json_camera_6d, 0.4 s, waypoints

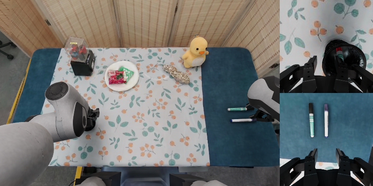R 485 78 694, 1 40 92, 3 92 -40, 40. L -245 125 782, 2 40 91, -98 20 -7, 39. Camera 861, -1 -40 -92
{"right": {"position": [0.485, 0.078, 0.694], "rotation": [0.999, -0.034, 0.000, 0.031, 0.915, -0.402], "gripper": 0.040}, "left": {"position": [-0.245, 0.125, 0.782], "rotation": [0.211, 0.893, -0.398, -0.977, 0.199, -0.070], "gripper": 0.039}}

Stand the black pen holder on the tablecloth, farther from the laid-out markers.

{"right": {"position": [0.484, 0.078, 0.694], "rotation": [0.999, -0.034, 0.002, 0.032, 0.915, -0.403], "gripper": 0.040}, "left": {"position": [-0.246, 0.105, 0.736], "rotation": [0.214, 0.893, -0.396, -0.977, 0.202, -0.073], "gripper": 0.040}}
